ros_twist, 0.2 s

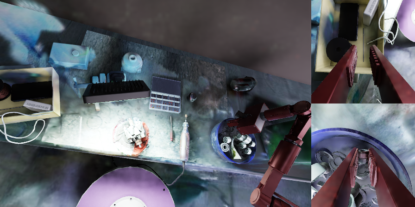R 348 -607 86, 8 21 -97, 51 -85 -14, 13. L 616 390 246, 0 -47 -88, -100 0 0, 17. Base. Head -20 72. Camera 327 -21 744, 28 -30 -91, -26 -94 22

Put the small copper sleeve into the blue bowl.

right_twist: {linear: {x: -0.002, y: 0.006, z: -0.037}, angular: {x: 0.00, y: 0.00, z: 0.00}}
right_gripper: {position: 0.026}
left_twist: {linear: {x: 0.000, y: 0.000, z: 0.000}, angular: {x: 0.00, y: 0.00, z: 0.00}}
left_gripper: {position: 0.016}
cmd_vel: {linear: {x: 0.000, y: 0.000}, angular: {z: 0.00}}
head: {pan: 0.00, tilt: 0.00}
